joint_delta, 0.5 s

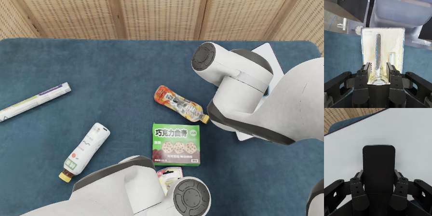R joints -10 14 20 -131 -64 130 106, 540 -274 144, 20 -60 -78, -97 -3 -23, 50. L joints -36 1 -25 -164 1 164 58, 171 -62 63, 0 1 -100, -25 97 0, 31. Camera 147 -8 863, 38 3 -92, 8 -100 1

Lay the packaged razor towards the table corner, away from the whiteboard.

R500500500500500500500460 L505544513506573531447500
